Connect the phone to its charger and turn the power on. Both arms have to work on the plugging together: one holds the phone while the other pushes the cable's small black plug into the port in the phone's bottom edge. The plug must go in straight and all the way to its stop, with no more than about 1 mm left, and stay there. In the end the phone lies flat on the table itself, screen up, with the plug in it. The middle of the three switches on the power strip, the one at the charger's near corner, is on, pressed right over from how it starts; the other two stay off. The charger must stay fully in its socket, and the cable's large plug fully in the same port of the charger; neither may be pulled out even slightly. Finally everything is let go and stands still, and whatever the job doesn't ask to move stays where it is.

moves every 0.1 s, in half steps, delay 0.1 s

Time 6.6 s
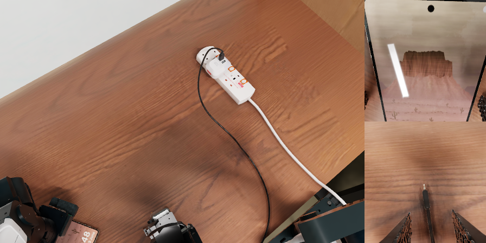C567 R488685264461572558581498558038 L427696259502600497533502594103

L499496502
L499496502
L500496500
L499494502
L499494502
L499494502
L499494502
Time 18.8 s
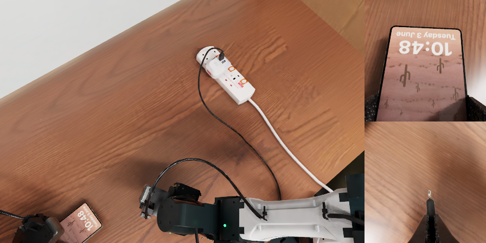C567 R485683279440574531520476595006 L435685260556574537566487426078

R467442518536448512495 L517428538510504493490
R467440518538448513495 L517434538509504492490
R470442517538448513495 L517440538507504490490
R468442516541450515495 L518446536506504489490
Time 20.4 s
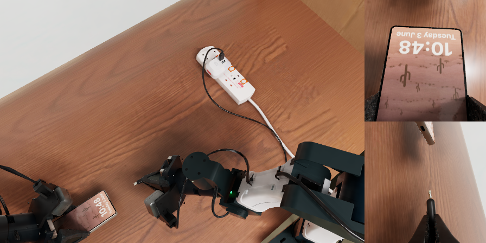C567 R476679290410542514470419550006 L444676266570570517557461427078

R469464485518486519495 L512482521504498488490
R469464485517486518495 L512484521504498488490
R467464481517486518495 L512484521504498488490
R465462479518486519495 L512484521505498486490
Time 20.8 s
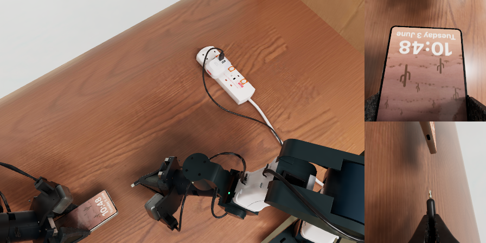C567 R474679288408538511470414542006 L445676267571569514555457429078

R468460483514488518495 L510484520507498488490
R471458489511492516495 L510484520507496490490
R473454493508494516495 L510482520509496492490
R473452493507496518495 L508482519510496490490
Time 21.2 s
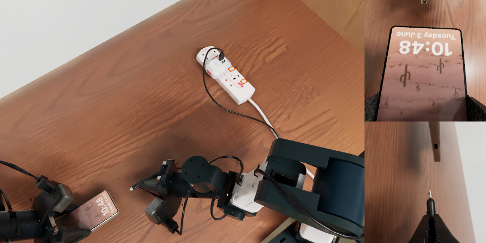C567 R474680287408537510469413539006 L445676267572568513555456429078

R473452493505496516495 L508482519510496490490
R475454494505496516495 L506484515509498492490
R477460498505498514495 L504490511506498495490
R480464500503498512495 L502496507
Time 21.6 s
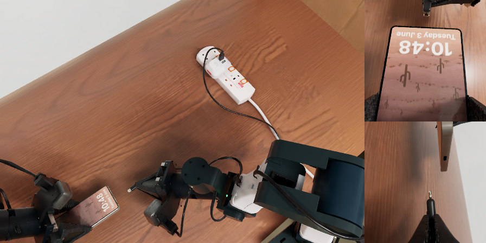C567 R472677286406533509472412537006 L446674269574565517555456429078

R487472500503500510495
R493480502502500507495
R496486502
R498490503
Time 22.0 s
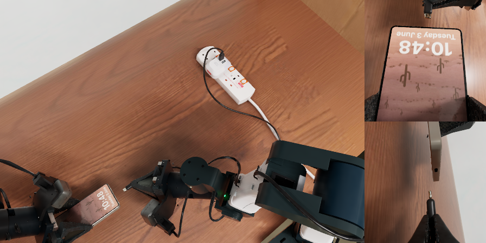C567 R471675286405531509474410536006 L446674269575564518554456428078

R499494502
hold
hold
hold
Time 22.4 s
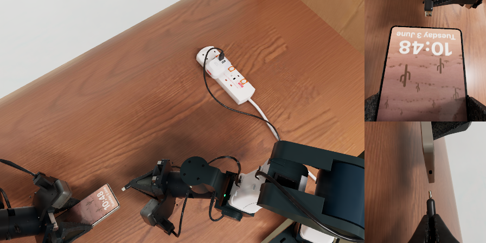C567 R470674286405530509475410536006 L446674269575564517554457428078

R496500499
R490498497
R486496495
R489502494
R494506495
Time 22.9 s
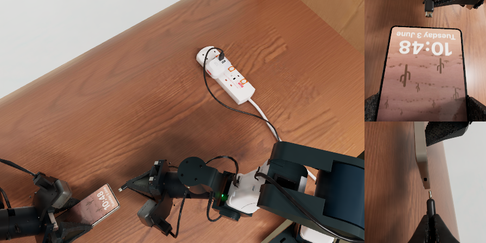C567 R468673285404528507476409535006 L446674269575564517554457428078

R495508496498502496495
R496508499496504495495
R499510502496504495495
R500508503
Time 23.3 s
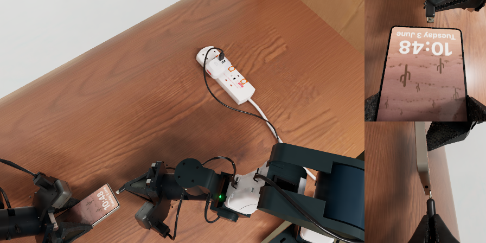C567 R467673284405529507475410535006 L446674269575564517554457428078

R500506503
R500506503
R500506503
R500504503
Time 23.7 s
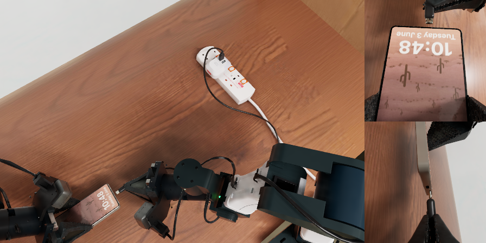C567 R467673285405530507474410536006 L446674269575564517554457428078

hold
hold
hold
hold
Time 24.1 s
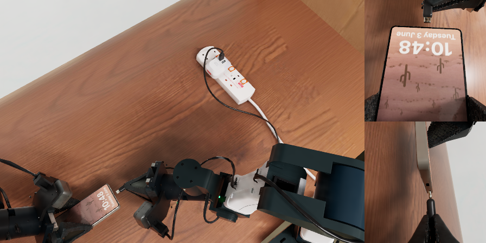C567 R467674285405531508474411537006 L446674269574565517554457428078

R496500495
R492502491
R490502493
R492504497
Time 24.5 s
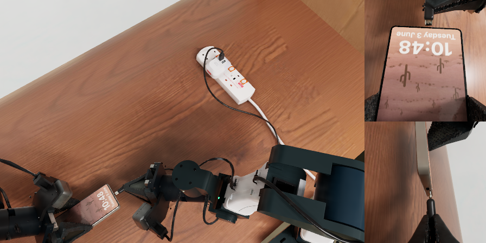C567 R466673284405530508475410536006 L446674269574565517554457428078

R496508499
R498510499
R500510497
R500512497
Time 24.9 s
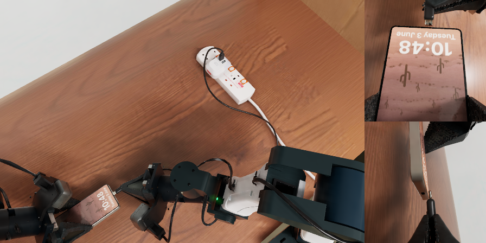C567 R466672284405529508475410536006 L446674269574565517554457428078

R500512497
R500510497
R501510498
R501510498
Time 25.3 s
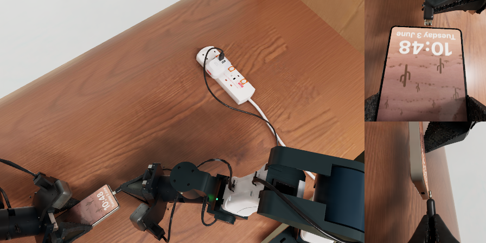C567 R466672284405530509476410536006 L446674269574565517554457428078

R501510498
R501508498
R501504498
hold
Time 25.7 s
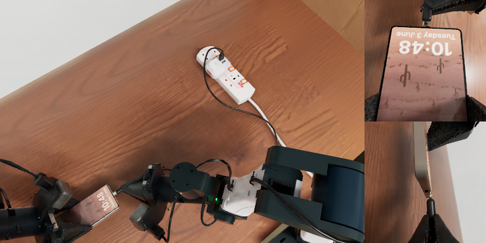C567 R466674284405531509474411537006 L446674269574565517554457428078

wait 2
R500502497
R501504496
R501504496
R501502496
R501502496
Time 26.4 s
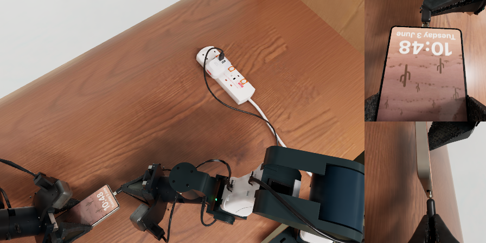C567 R466674284405531509474411537006 L446674269574565517554457428078

R501502496
R501502496
R501502496
R501502496
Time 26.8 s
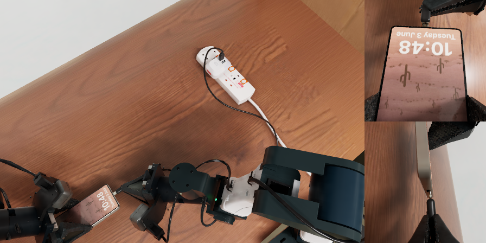C567 R466674284405530510475410536006 L446674269574565517554457428078

R502502494
R502502494
R502502494
R502502494
R501502496
R501502496
R502502494
R503502490
R502502491
R501502496
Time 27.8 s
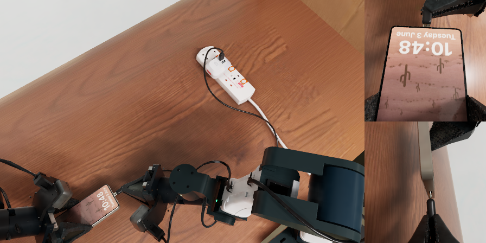C567 R466674283405530510475410536006 L446674269574565517554457428078

R501502496
R501502496
R501502496
R501502496
R501502496
R501502496
R501502496
R501502496
R501502496
R502502497
R502502497
R501502496
R499500494
R496500492
R494500491
R493500490
R490498487499496502495
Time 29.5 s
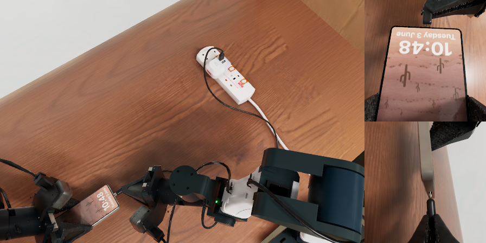C567 R466674283405530511475410536006 L446674269574565517554456428078

R487500488498494503495
R484498485496492505495
R482498484496492505495
R479496485496492505495 L503498502
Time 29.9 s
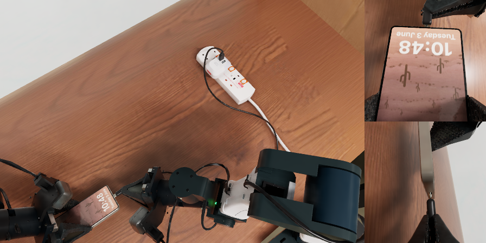C567 R465675283405530510476410537006 L446674269574566516554456428078

R481494486498492503495 L502496504
R482492487498492503495 L504496505
R481492488499492504495 L504496505
R481492488499492504495 L504496505
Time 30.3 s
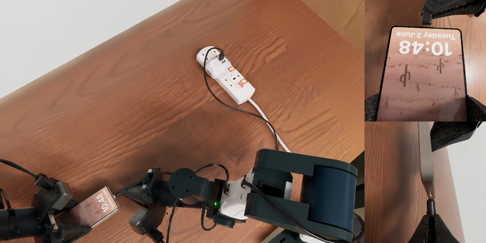C567 R465675282405530510476410538006 L446675268573566515554456428078

R481492488500492503495 L504496505
R488494489499494502495 L505496504
R490494490499494502495 L505496504
R492494491 L505498504
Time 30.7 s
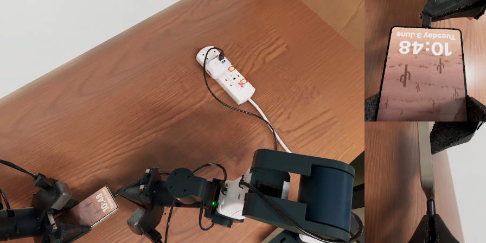C567 R464675282405529509476410537006 L445674268574566516555456428078

R492494491 L505498504
R492494491 L505496504
R492494491 L505498504
R492494491 L505498504
R492494491 L505498504
R493494492 L506498505
R493494492 L506498505
R493494492 L506498505
R493494492 L505498504
R500494497 L506498505
R509494502 L506498505
R507494500499494502515 L505498504
R507496500499496502515 L506498502
R507496500502498501511 L506498502
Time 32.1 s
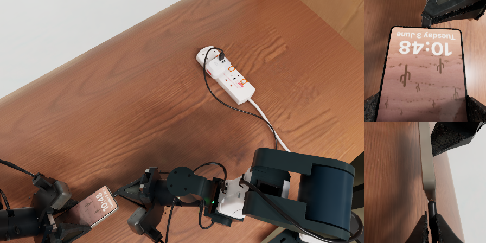C567 R464675280404528504475411538020 L446674270575564518554457428078

R509498514 L498504496
R508500519503508500500 L495504494
R510502520503508500500 L495504494
R524492508503508500500 L495504494
R541484495501508498500 L495504494
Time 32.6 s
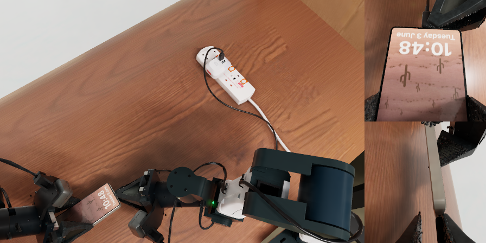C567 R465674279404528502475411538020 L447673270575563518554457428078

R551472495496514499500 L495504494
R544460508490522503500 L493508490494504505490
R535444536481536508500 L492528487505504516490
R534444558471546509500 L491548488517504525490
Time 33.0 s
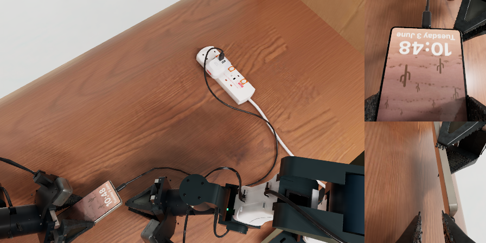C567 R472670274404529500473413542020 L447674272575563521555460427078

R534444568464552508500 L496554482521504528490
R536442576461556509500 L498544479524502528490
R537440577460558510500 L498540483526502529490
R538440583460560510500 L498540483524502528490
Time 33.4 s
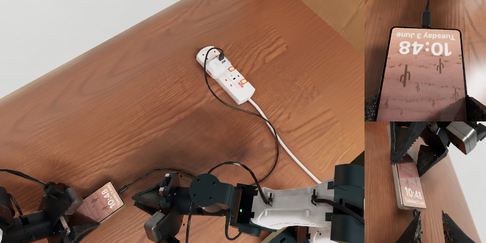C567 R476663277405531509481423561020 L447684272566567533559482421078

R541442585459560512496 L498542483518502523490
R542440588460562513500 L498540483513500520490
R548442596462560514500 L495534486506500515490
R554444605462560517500 L495528486502500511490
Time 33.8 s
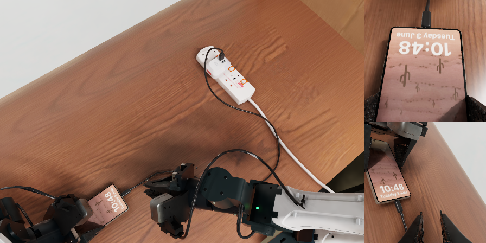C567 R483660284410537521494439579017 L448691271560569541559496420078

R538448590477548518500 L493518490498500509490
R540456587478544516500 L493518490497500508490
R549466591476544512500 L493520490495500506490
R547462587479540515500 L493520490495500506490
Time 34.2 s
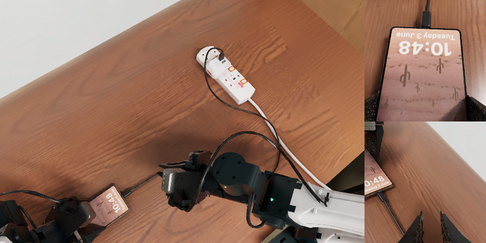C567 R491658294414540533511452587017 L448692271559569542559498420078

R548458583478538516495 L494520488494500505490
R554462585476538515495 L495520486494500505490
R546460579480536513500 L495520486494500505490
R548456580482536514500 L495520486494500505522
